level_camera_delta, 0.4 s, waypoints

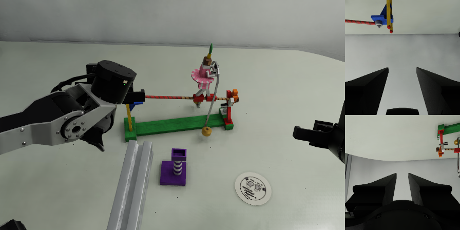R 320 441 356, 18 57 80, -97 0 22, 22. L -149 425 477, -11 39 91, -99 -6 -10, 48. Camera 708, 0 75 67, 100 0 0

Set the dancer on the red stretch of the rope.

R500500500500500500501 L374517456483503493501
